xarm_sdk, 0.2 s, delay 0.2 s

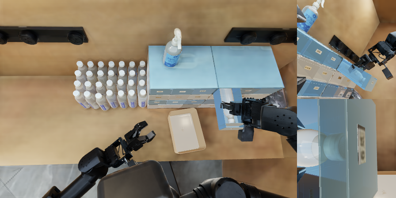R 270 -517 283, 46 -13 -88, 28 96 0, 61. L 274 -121 282, 32 -93 18, -43 -31 -85, 88. Camera 158 -38 1029, 31 -14 -94, -30 -95 4
right.set_servo_cartesian([270.4, -517.2, 282.7, 179.9, 28.6, 163.6])
right.set_gripper_position(486)
left.set_servo_cartesian([273.9, -121.0, 282.3, -78.2, -29.6, -167.0])
left.set_gripper_position(700)

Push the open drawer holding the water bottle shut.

right.set_servo_cartesian([256.6, -512.1, 327.4, 180.0, 27.6, 163.7])
right.set_gripper_position(485)
left.set_servo_cartesian([273.9, -121.0, 282.3, -78.3, -29.6, -167.0])
left.set_gripper_position(706)
